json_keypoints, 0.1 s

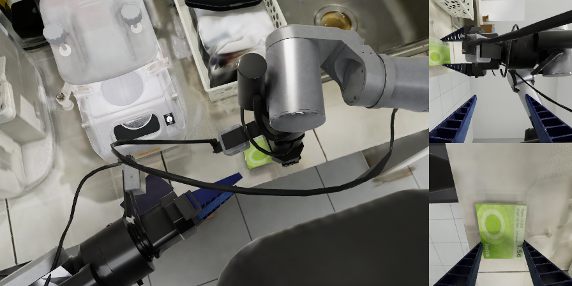R 330 -144 24, -1 0 -100, 100 0 -1, 62. L 251 -26 172, 29 -96 0, 0 0 100, 78. Camera 142 39 724, 31 -10 -95, -31 -95 0
{"right": {"points": [331.3, -144.5, 143.7, 289.6, -144.0, 24.1, 371.2, -144.2, 23.4]}, "left": {"points": [215.9, 89.0, 172.5, 251.1, -25.7, 221.4, 251.0, -25.7, 123.4]}}

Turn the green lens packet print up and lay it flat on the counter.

{"right": {"points": [332.1, -145.7, 138.3, 294.5, -145.9, 18.3, 369.2, -146.1, 18.2]}, "left": {"points": [215.9, 89.0, 172.5, 251.2, -25.7, 221.9, 251.1, -25.6, 122.9]}}
